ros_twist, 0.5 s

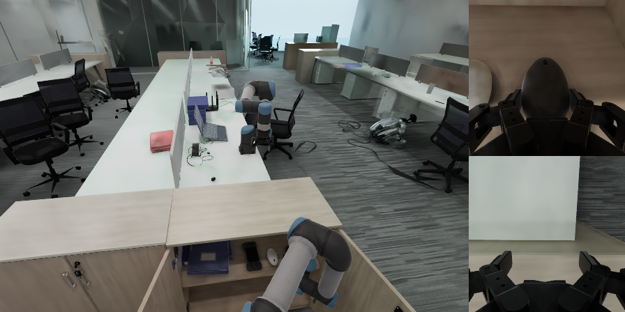R -35 -242 592, 0 0 -100, -100 -9 0, 85. L -201 125 41, 6 -68 -73, -100 -9 0, 59. Camera 195 1022 1342, -4 -85 -53, -100 4 0

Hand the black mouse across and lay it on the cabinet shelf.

right_twist: {linear: {x: 0.000, y: 0.000, z: 0.000}, angular: {x: 0.00, y: 0.00, z: 0.00}}
right_gripper: {position: 0.085}
left_twist: {linear: {x: 0.000, y: -0.001, z: -0.032}, angular: {x: 0.00, y: 0.00, z: 0.00}}
left_gripper: {position: 0.019}
